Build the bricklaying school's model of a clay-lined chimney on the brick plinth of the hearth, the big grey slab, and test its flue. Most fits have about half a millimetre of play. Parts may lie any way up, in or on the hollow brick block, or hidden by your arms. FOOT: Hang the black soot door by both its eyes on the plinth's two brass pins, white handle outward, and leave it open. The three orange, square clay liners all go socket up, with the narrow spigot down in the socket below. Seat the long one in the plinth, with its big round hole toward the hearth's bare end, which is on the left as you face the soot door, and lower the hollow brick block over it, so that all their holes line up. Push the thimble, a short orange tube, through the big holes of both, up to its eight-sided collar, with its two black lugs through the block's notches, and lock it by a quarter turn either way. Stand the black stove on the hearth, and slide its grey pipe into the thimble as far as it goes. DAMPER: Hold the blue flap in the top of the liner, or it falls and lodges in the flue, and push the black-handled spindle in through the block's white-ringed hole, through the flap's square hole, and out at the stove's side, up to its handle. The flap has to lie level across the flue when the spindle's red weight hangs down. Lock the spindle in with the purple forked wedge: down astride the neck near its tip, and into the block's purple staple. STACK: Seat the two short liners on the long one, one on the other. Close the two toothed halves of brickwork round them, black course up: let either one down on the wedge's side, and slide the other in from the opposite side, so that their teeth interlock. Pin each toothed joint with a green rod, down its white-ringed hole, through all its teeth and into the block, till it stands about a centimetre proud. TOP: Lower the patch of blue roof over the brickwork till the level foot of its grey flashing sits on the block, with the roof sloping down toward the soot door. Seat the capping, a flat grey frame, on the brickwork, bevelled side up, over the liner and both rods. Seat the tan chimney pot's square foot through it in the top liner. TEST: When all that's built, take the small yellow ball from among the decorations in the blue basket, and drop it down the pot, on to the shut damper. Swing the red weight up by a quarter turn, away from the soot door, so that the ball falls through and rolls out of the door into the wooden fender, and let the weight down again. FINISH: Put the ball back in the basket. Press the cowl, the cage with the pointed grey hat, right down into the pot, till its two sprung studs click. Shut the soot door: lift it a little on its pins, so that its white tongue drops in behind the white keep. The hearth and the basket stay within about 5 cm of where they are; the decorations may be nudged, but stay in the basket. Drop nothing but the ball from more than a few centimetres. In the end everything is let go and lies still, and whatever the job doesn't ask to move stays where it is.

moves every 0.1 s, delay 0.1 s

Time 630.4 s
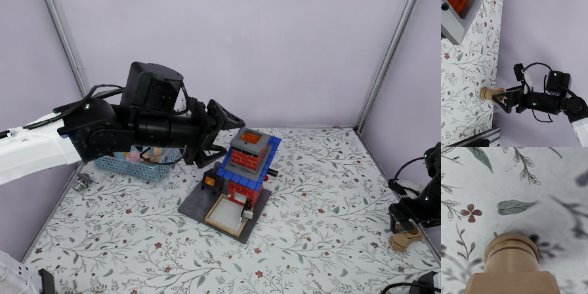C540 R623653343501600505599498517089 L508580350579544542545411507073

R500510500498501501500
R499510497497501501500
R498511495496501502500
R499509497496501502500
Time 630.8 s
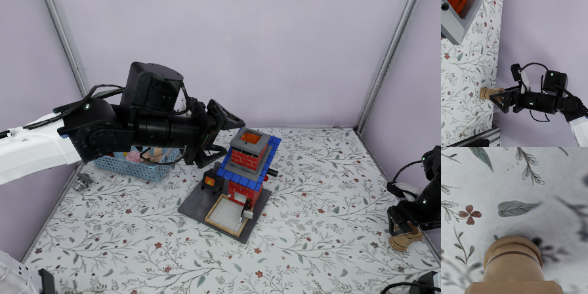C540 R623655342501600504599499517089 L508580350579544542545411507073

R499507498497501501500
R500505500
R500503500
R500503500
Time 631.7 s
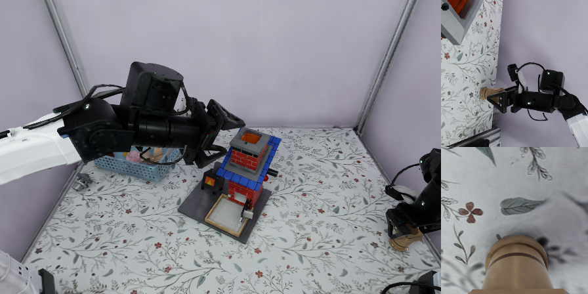C540 R623657342500600501599500517089 L508580350579544542545411507073

hold
hold
R500499500501500500460
R500499500501500500460
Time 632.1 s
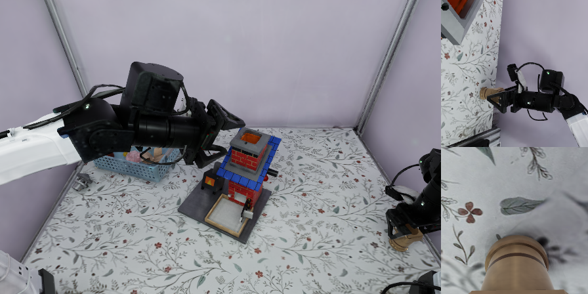C540 R623657342500600501599500516082 L508580350579544542545411507073

R500500500500500500461
R500500500500500500484
R500500500500500500487
R500500500500500500487
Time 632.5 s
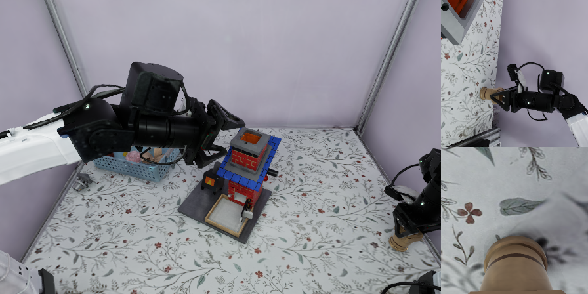C540 R623657342500600501599500516048 L508580350579544542545411507073

R498497496498500501487
R497495492497500502490
R496488490496500502490
R496481490495500502490
R497469497497500500490
R500458509502500497490
R502449525508499494490
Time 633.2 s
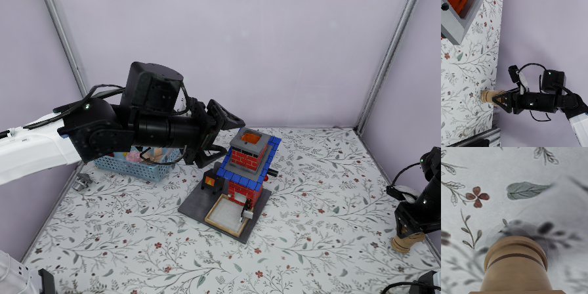C540 R622653341499600497599502516048 L508580350579544542545411507073

R501445534512498491490
R495444544516496490490
R490444549519496489490
R483446551522496490490
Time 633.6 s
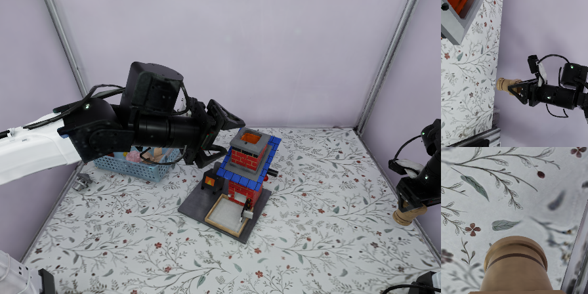C540 R622639353507599511598491519048 L508580350579544542545411507073

R479448552524496491490
R474450553527496493490
R471449556529496494490
R465447555532496496490
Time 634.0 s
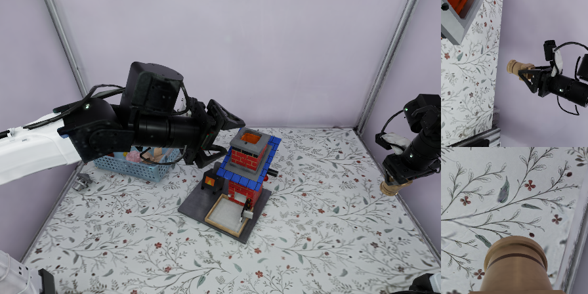C540 R614628366512595529595480524048 L508580350579544542545411507073

R461445555533497498490
R457444551534497501490
R454440548535497503490
R457441542534498505490
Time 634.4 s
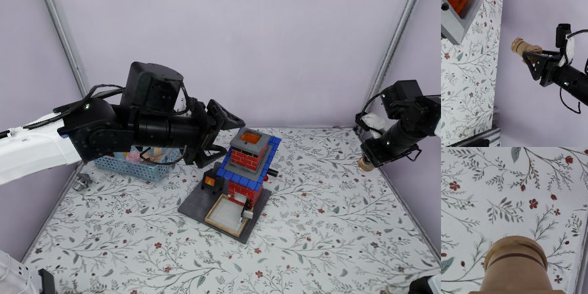C540 R601619378511586550593473526048 L508580350579544542545411507073

R459441536532499506490
R464442532531500507490
R464442527530500509490
R462442524529499510490
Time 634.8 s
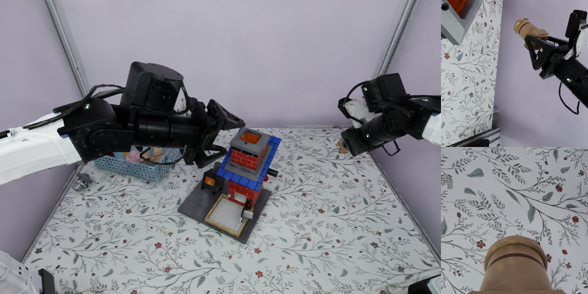C540 R588612385506575566592471525048 L508580350579544542545411507073

R462443520528499511490
R460444517527498512490
R460445514527498513490
R462447511526498513490
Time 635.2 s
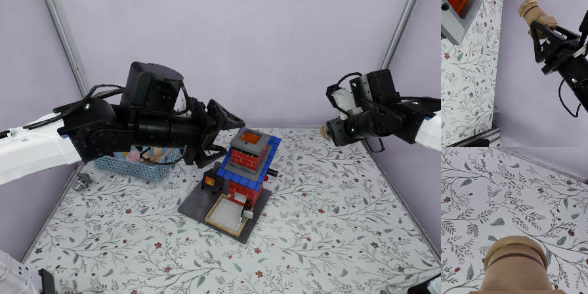C540 R576604389498563578593474524048 L508580350579544542545411507073

R462448507525498515490
R461449503524498516490
R464452502522499516490
R463451498522498518490
